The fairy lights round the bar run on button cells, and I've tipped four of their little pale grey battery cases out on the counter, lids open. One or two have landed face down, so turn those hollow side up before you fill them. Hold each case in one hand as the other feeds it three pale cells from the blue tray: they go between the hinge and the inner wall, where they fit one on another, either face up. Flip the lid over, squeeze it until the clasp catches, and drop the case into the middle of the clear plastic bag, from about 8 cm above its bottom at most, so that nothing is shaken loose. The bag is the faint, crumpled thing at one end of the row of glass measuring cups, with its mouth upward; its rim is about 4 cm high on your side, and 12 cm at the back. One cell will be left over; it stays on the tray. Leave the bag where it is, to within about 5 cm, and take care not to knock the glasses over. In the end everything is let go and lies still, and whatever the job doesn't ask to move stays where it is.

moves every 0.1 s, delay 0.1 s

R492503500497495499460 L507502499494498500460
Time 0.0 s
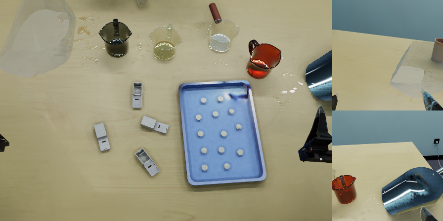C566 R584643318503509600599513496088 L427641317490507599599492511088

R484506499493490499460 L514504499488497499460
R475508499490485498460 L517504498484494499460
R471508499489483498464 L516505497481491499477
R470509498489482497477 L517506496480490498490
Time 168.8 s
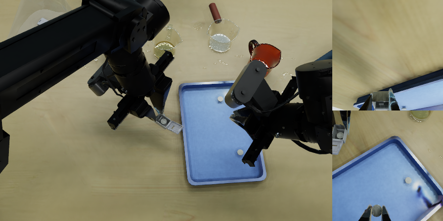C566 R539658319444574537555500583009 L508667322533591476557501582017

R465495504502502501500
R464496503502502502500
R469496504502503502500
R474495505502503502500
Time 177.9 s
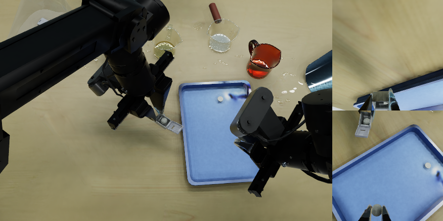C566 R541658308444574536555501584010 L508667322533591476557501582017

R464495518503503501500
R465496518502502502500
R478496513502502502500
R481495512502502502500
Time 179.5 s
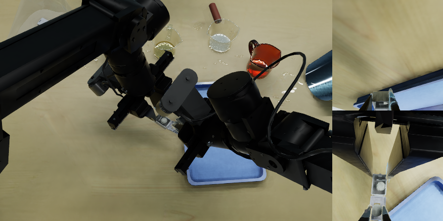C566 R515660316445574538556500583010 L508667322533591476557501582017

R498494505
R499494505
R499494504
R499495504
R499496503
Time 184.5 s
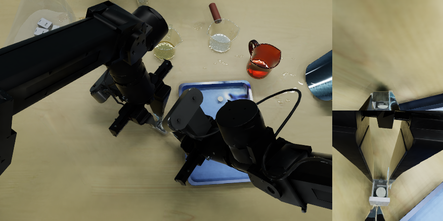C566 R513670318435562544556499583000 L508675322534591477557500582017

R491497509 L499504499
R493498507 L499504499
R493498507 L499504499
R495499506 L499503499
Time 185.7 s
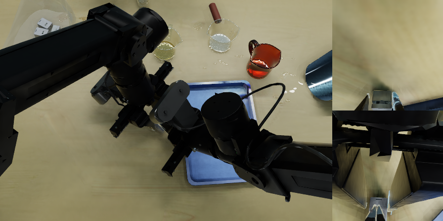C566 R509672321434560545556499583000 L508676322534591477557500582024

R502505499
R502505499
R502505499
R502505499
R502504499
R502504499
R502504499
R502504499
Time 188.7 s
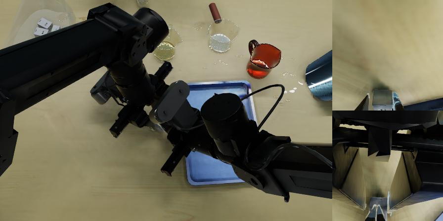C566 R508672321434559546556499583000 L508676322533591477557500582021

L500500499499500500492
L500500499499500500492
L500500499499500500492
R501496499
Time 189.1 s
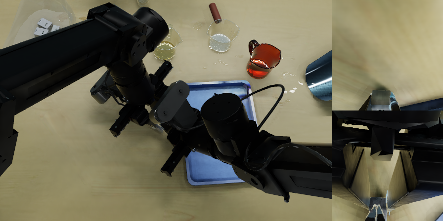C566 R508672321434559546556499583000 L508676322533592477557500582018

R502490499
R509482494 L496488500502499501490
R514474491 L491475502505497502490
R513470492504500503500 L484467507508495502490
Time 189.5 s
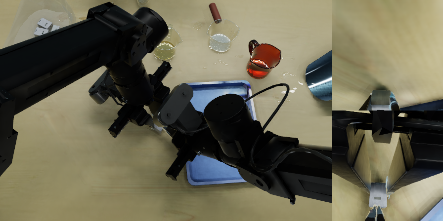C566 R513672318438565543557501582000 L506674322530593478556501583018

R506462499507500507500 L483464511510494499490
R503464500508499508500 L481469511510495500490
R504468503507498507520 L477478512509495500490
R504470506507498506520 L473485513509496500490
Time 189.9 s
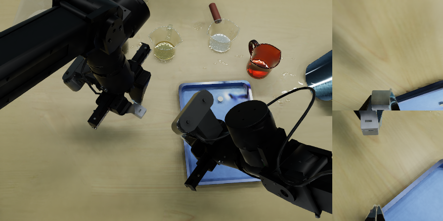C566 R521668313440568542558501581005 L495663325526596491549495587018

R505470508507498505515 L470489516510496500490
R499473509507498506500 L485491512508499499490
R505471508506498505500 L486491513508500498490
R513467508506498505500 L480492514509499498490
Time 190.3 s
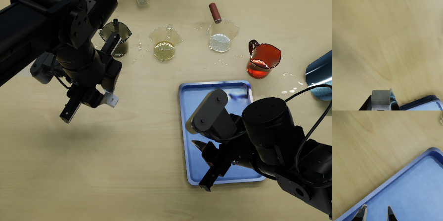C566 R526666312441570541559502581020 L485661328522598499545491589018

R519464509507497504500 L471490518511498499490
R508469509507497504500 L484491514509499499490
R509470508507496504500 L485492513508500499490
R515468508507497504500 L480492515509500499490
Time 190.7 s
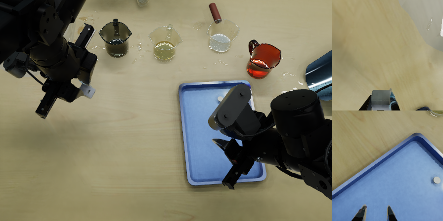C566 R535663312443572539559503581020 L474660331518598507542486590018

R522466509507497503500 L470490519511498500490
R510471509508496503500 L483491515509500499490
R511475509508496503500 L485492515509500499490
R517477509508497502500 L481492519511500499490
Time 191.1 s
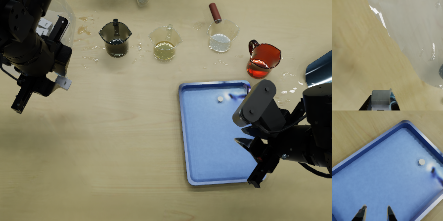C566 R545659310445575536559505581020 L463659335515598515539481590018

R525476510508497501500 L471490523513498501490
R513478511509496502500 L484491518510500500490
R506481511510496502500 L490492524510501500490
R505482512510496503500 L490492532512500501490
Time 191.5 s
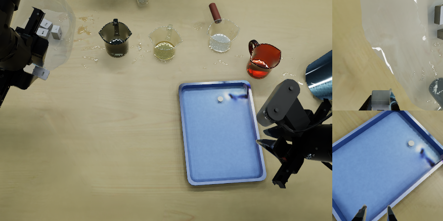C566 R553658310446577534559506581020 L453657339511597523537475589018

R509482514510497502500 L484491541514499502490
R503482514511497502500 L490492545514499503490
R498481515511497502500 L497493547513499502490
R495481516511498503500 L502493549513500502490
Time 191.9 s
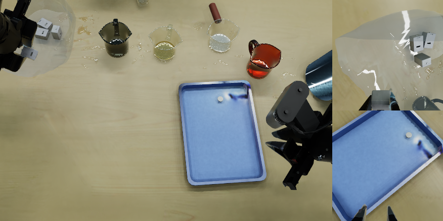C566 R557659309447578533559506581020 L447657350504594533535468588018

R495481516511498503500 L504493534510501501490
R495481516511498503500 L504494534511500501490
R495481516511498503500 L505496540511500502490
R496484513509498503500 L506497543512500501490
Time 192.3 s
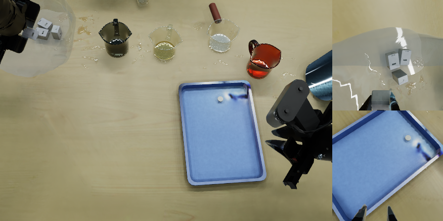C566 R556656311445576536558504581020 L445658364498591541535462585018

R498490509506499502500 L506502536509501500490
R499495505504499501500 L506506532506501499490
R500498503 L506502524505502498490
L505496515505502498490
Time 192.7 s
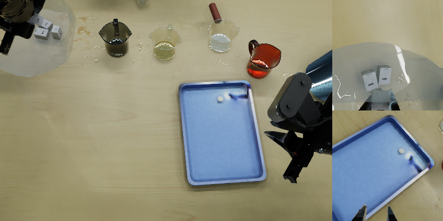C566 R555654313443573539556500583020 L445663372496590543535460585018

L506490510506502498514
L507491510505502498511
L506491509505502498508
L506491509505502498500
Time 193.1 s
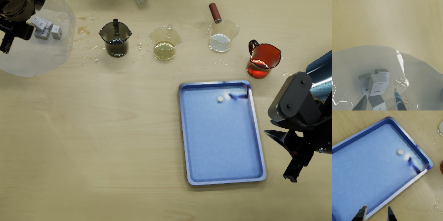C566 R555654313443573539556500583020 L445662373496589545535459584028

L506493506504502498500
L505495504502502498500
L503486491
L501477479
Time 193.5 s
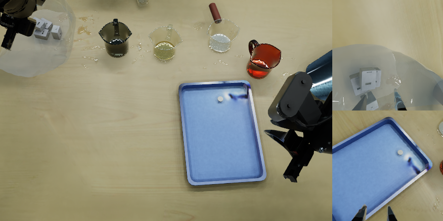C566 R555654313443572539556500583020 L446661374498588547536456582028

L500479479
L499487474
L498494466
L498491461
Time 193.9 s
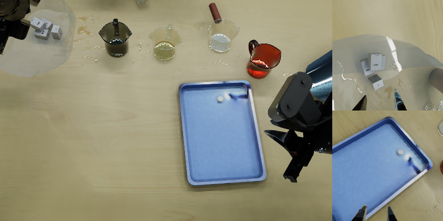C566 R555654313443573539556500583020 L447653364500588548537455582028

L498491465
L497495469
L497498474
L497499480
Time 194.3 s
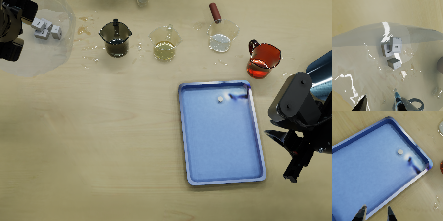C566 R555654313443573539556500583020 L447649353500587549537455581028

L497500484
L497501488
L498501489
L498501490
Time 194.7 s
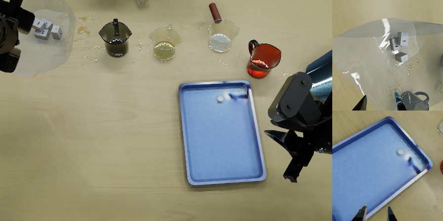C566 R555654313443573539556500583020 L447648348500587549537454581028

L497501490
L497501491
L497502491
L497502492
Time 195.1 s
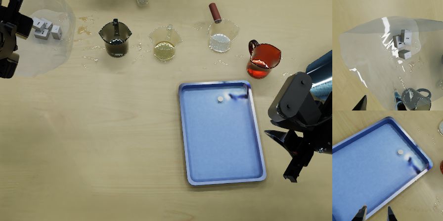C566 R555654313443573539556500583020 L447647345500587549537454581028

L497502494
L498503497
L498503498
L497503498
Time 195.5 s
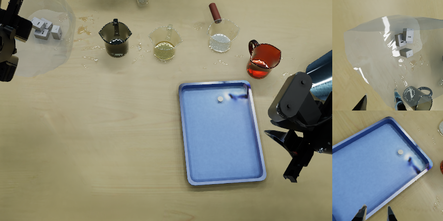C566 R555654313443573539556500583020 L447647344500587549537455581028

L497503498
L497503498
L498503499
L499502500
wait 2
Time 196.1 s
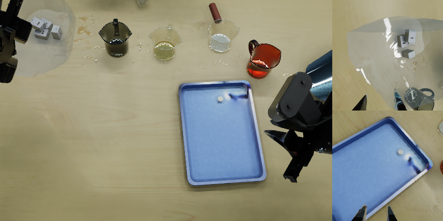C566 R555654313443573539556500583020 L447647344499588548536455582028

hold
hold
hold
hold
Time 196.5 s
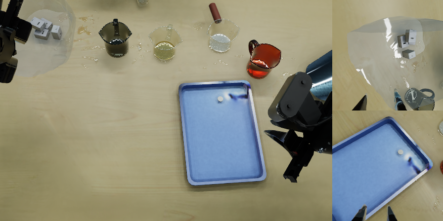C566 R555654313443573539556500583020 L447647344499588548536455582028

hold
hold
hold
hold
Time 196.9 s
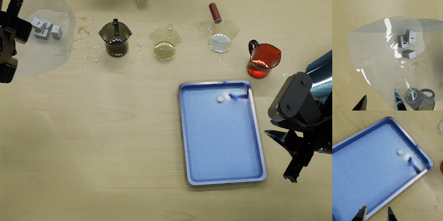C566 R555654313443573539556500583020 L447647344499588548536456582028

hold
hold
hold
hold
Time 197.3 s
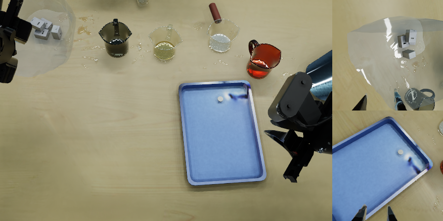C566 R555654313443573539556500583020 L447647344499588548536456582028

done
